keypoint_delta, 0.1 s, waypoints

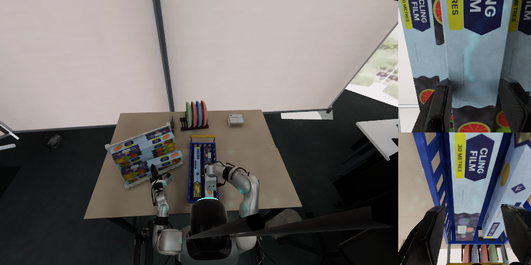R 68 893 420, -1 93 36, -100 0 -3, 52. L -233 880 442, -36 3 93, 1 100 -2, 39. Camera 1020, 1 79 62, 100 -2 0

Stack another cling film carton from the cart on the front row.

R500512500506501498498502497 L503500507488487496490511496
